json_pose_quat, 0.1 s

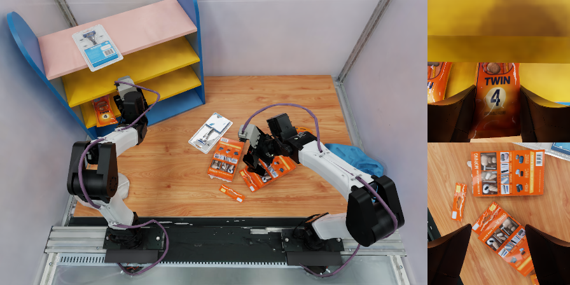R 257 -110 125, 22 64 -74, 94 -33 -1, 90. L 484 357 166, 85 44 -27, 46 -89 0, 51. Camera -159 2 961, 50 3 -86, 1 -100 -3
{"right": {"position": [0.257, -0.110, 0.125], "rotation": [0.214, -0.762, -0.537, -0.292], "gripper": 0.090}, "left": {"position": [0.484, 0.357, 0.166], "rotation": [0.144, -0.775, -0.187, -0.586], "gripper": 0.051}}

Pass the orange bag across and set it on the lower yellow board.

{"right": {"position": [0.257, -0.109, 0.125]}, "left": {"position": [0.485, 0.356, 0.164], "rotation": [0.142, -0.777, -0.177, -0.588], "gripper": 0.012}}
